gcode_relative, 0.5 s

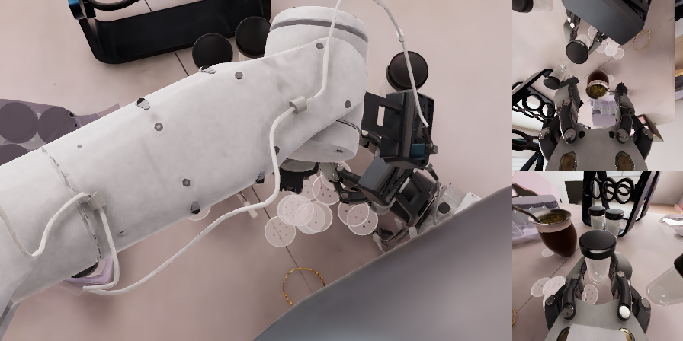R 319 -144 56, 91 41 -9, 41 -91 0, 41. L 307 -89 172, -1 1 -100, -80 60 1, 63. Camera 197 17 978, 13 -8 -99, -49 -87 0

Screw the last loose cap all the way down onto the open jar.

T1 G91 G1 X-43.9 Y-66.1 Z-8.0 A0.0 B0.0 C0.0 S25.7
T2 G91 G1 X-5.0 Y9.5 Z10.7 A0.0 B-0.1 C0.0 S63.6
